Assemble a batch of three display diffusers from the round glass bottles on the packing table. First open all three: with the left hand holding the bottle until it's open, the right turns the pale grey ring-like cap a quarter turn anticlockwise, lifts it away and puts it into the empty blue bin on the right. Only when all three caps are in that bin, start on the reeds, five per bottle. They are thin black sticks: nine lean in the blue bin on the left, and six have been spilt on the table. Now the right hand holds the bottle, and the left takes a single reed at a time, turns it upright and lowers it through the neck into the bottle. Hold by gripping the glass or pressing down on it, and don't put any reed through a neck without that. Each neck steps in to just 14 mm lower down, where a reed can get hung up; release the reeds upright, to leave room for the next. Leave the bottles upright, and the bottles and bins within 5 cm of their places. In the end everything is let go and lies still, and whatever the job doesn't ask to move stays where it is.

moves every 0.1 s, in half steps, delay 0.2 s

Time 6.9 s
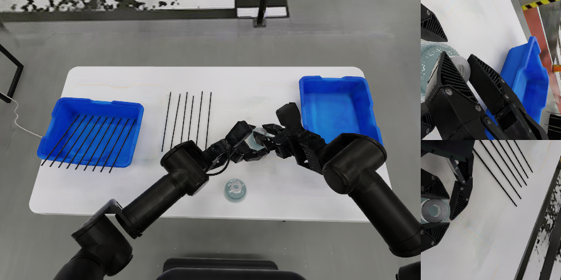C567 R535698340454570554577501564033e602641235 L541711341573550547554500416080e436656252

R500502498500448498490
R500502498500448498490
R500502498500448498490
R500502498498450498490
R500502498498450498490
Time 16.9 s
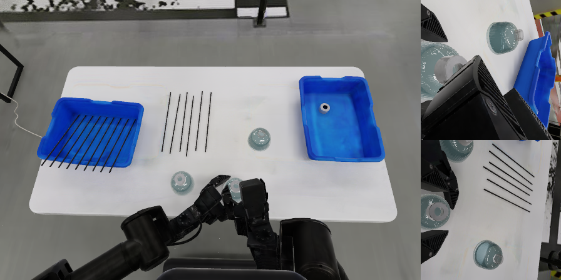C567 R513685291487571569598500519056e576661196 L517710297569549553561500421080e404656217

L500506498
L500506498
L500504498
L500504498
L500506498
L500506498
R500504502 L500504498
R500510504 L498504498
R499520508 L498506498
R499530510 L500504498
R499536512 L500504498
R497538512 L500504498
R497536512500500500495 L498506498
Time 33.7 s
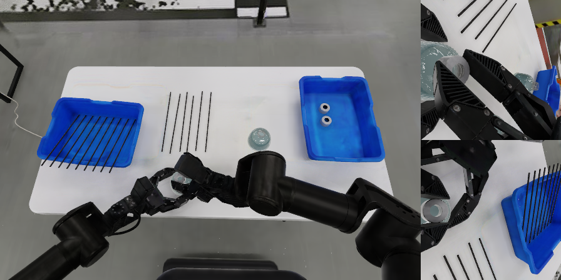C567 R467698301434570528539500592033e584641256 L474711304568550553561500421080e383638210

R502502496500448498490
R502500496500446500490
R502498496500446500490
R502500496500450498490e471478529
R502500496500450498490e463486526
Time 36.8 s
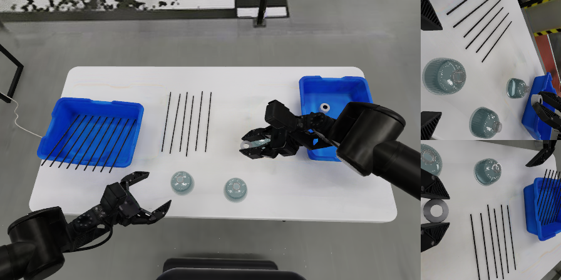C567 R523681320434573517527502596033e615612245 L460692295564555554563503422104e369598224

R645502534498548496490 L490446481496494518475e540372589
R637500531498548498490 L488450483491486523475
R639502534498548496490 L512462499489484525460
R641502534498548496490 L527482513487482525468
R641500534498548496490e515484457 L549490526488484519461
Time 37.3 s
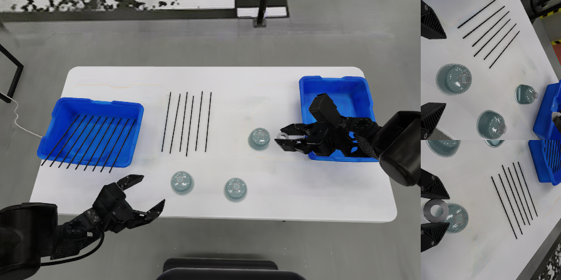C567 R553680328447575540562502578033e623606233 L454685291544570556571510430076e377574246

R643500534500548496490e512488465 L557500532488482517473
R631514533500544498490 L566508544486480515464
R621530532498542498490 L571514550483478512475
R588556526498530498490 L576516563481474510484
R558572523500518498490 L579516571481472508494
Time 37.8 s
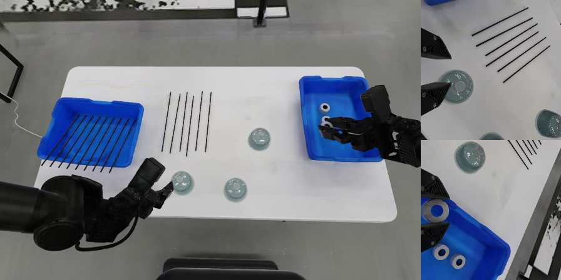C567 R587683337469576557588501547033e625604226 L462689299517586549582515445023e392572265

R529586513498508500490 L585516588480466502500
R517588510 L588518596476460499500
R507584509 L591520605474458495500
R505584507 L589522606475456489500
R504564504 L564534590483466490500e557574527
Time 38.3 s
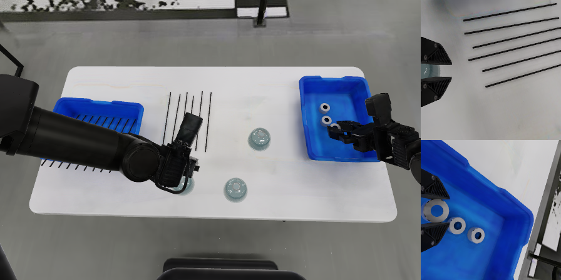C567 R596701342474576560592500540033e622611230 L480697318500596527596508472018e418577283

R504546500 L546546572491476491500e536584516
R504520500500500500518 L524542535495486493500
R500510498498500500518 L518522518498494496500
R498502500500500500515 L511504509
R498500500500500500506 L509496505e486522498
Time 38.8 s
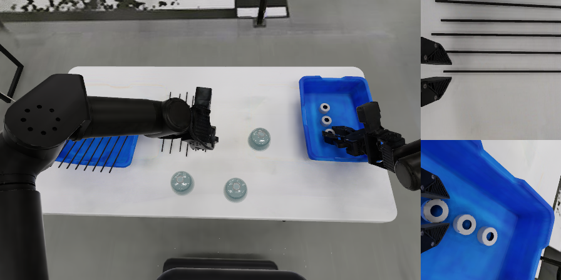C567 R597710343474577559592500540044e620617232 L489707332501599517600501490018e429590288

R499480494 L510494503e480524496
R501462488 L510494501
R502418484 L510492503
R498388478 L507492507
R477376471508500501506e528434447 L508492505
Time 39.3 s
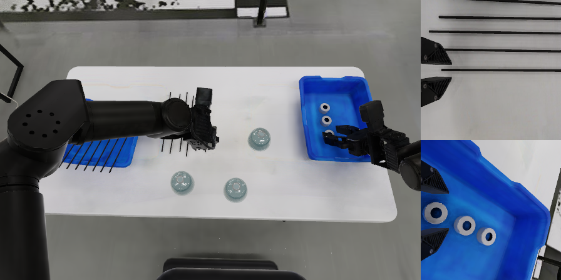C567 R596702340474577558592501539050e622611229 L489708332501599517600500490018e428594288

R452384462512500503506 L508492505e490512497
R407436451519500508518 L508492503e488514497
R378474454527502509516 L508492503
R356514438523500513525 L508492505
R356520440523500513518 L508492505
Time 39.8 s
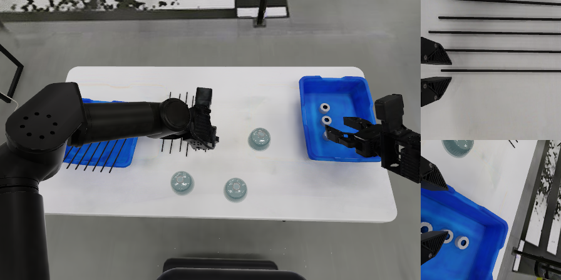C567 R581678333473565571593498537065e627601219 L489708332501599517600500490018e427596288

R357524444525500513526 L506492505
R353526443525500515519 L508492505
R388558453517502512518 L508492505
R421588465509500509510 L508492505
R468584480502502504505 L507492507e492508497
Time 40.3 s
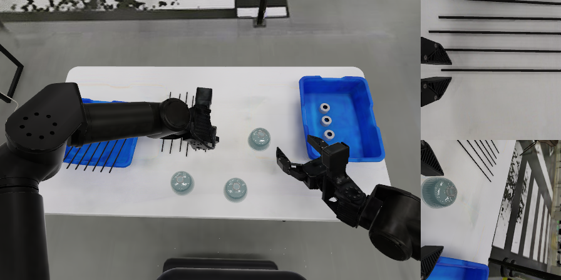C567 R548683322468543584593499536098e625612218 L489708332501599517600500490018e427596287

R491564489e477550487 L507492507e492508497
R502530498e489526487 L504494502
R502514498 L504494502
L504494502
L504494502
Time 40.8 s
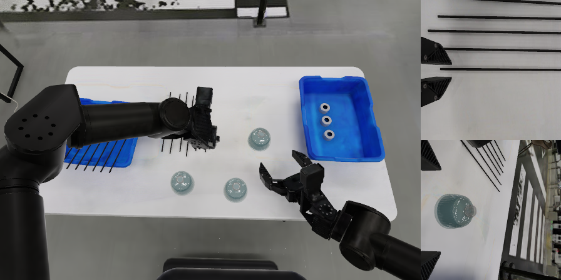C567 R544696319469542585594500535103e620625217 L489707332501599517600500491018e426598287

L504494502
L504494502
L504494500
L504494500
L504496502
L504496504
L504496504
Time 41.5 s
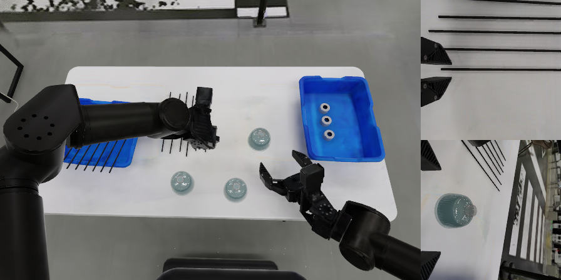C567 R544696319469542585594500535103e619626217 L490707332502599517600500491018e426598287

L504496504
L504496502
L504496502
L504496502
L504496502
L502506502
L500516500
L496528498
L494534497
L496526500
L500516500
L502510502
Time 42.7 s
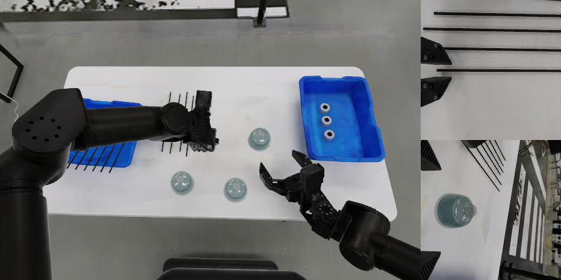C567 R544696319469542585594500535103e619626217 L489713332502598517600500490018e427600287

L500510500
L500508500
L500506500
L500506500
L500504500
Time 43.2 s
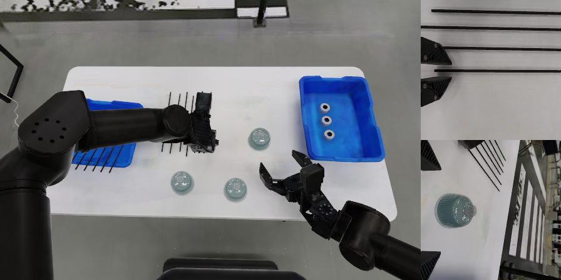C567 R544696319469542585594500535103e619626217 L489714333502598518600500490018e427602287

L500504500
L500506498e494510497
L498506498e494510497
L498504496
L498506496
L498506496
L498506496
L498506496
L498504496
L498504496
L498506496
R494508513 L498502496500500500495
R491518525 L498498496500500500495
R482536550 L498500496500500500484
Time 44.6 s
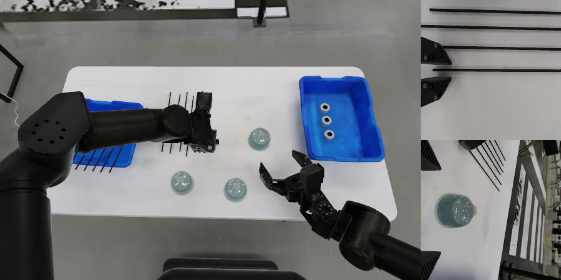C567 R543697320468542585594500535103e618628218 L489714333502598518600500490017e427602287

R478550568 L500500496500500500486
R476544572 L500500498500500500493
R481536566
R481528558 L496484496500502500500
R484524553 L493466493500504500500
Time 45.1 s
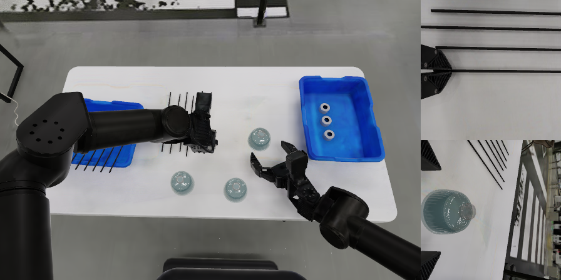C567 R537707334468542585594501535103e609638224 L489714332502598518600500490003e424601286

R490516539 L474428479504520496498
R493510527 L460400465507532495498
R499506512500500500460 L432394458513552495498
R500502504500500500460 L419402455519570496498
R502502500500500500462 L411422468520572500498
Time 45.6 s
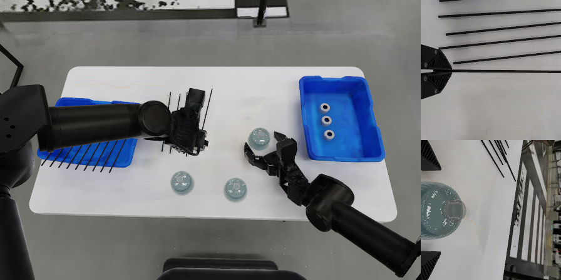C567 R535711343468542585594501535099e603643230 L480696327509597522594499467003e411591281

R500502500500500500479 L423434483522570502498
R500502500500500498481 L441446502524564505498
R500502500500500498481 L454454515525558507498
R500502500500500500481 L471458525525556507498
L478460532527554507498
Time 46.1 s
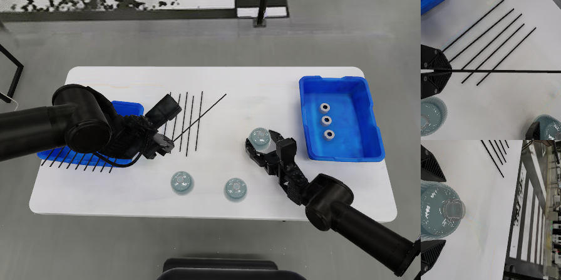C567 R535711343468542585594500535080e603644230 L461681326522592533557515419003e390579267

R500504498 L491456541531552510498
R500504498 L499454544533554510498
R500504498 L516444554537558510498
R500504498 L521440561541558513498
R500504498 L539428567549560515498
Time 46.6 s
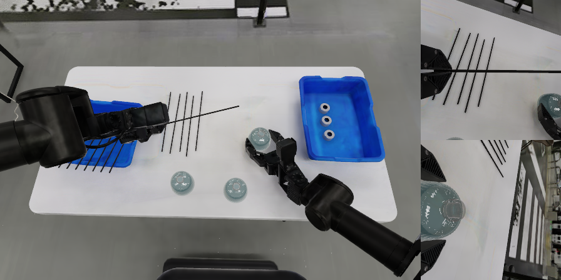C567 R535711343468542585594500535080e603644230 L459669338534583545509545411003e383577259

R500504498 L547424566553558516498
R500504498 L562418555555558514498
R500504498 L569414552557556514498
R500504498 L578414539561554515498
R500504498 L583412529561552515498
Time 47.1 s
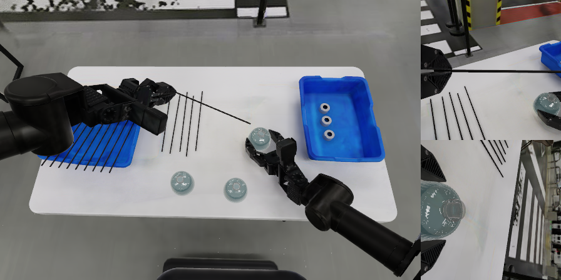C567 R535711343468541585594500535080e602644230 L473648354552562558460578452003e385573260

L587420510561552515498
L589420500563552513498
L587434481563550513498
L585442473563550513498
L585460459563550511498
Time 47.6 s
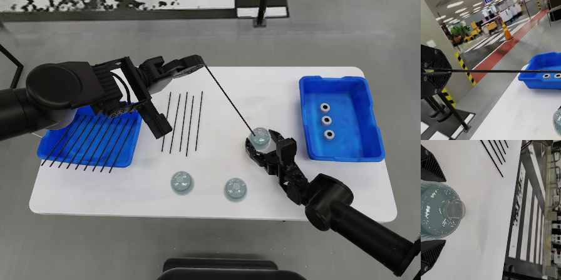C567 R535711343468541585594500535080e602644230 L495626357574534557444579525003e393568266

L582470453563550511498e527504525
L575498442561550513498
L575508440563550513498
L573538440561550515498
L573558442561550515498
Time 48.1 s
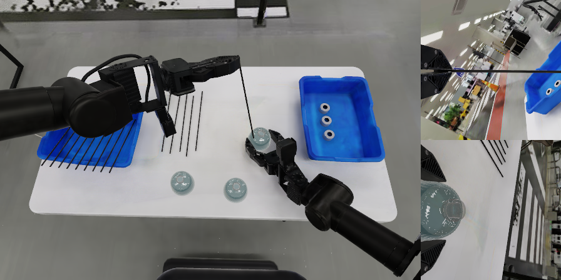C567 R535711343468541585594500535080e602644230 L517619344593516532464537586003e402568273

L568566465545536513498
L566562489529524509498
L546540501515512506498
L528522505506506503498
L511504505
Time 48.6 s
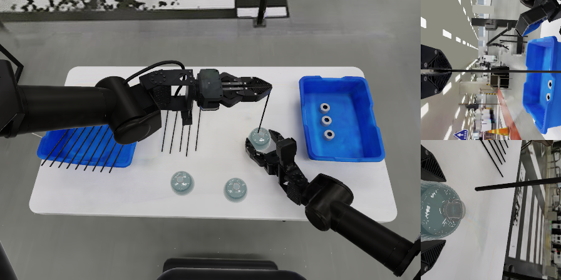C567 R535711343468541585594500535080e602644230 L533633336598518509491501600003e416575283

L506500501
hold
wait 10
L500504500
L502508500
L504518504
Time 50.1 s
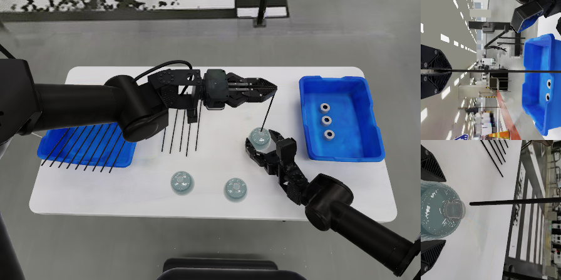C567 R535711343468541585594500535080e602644230 L535633337598518508492500600003e419577284

L503524506
L504528504
L502530504
L500530502
L498530502
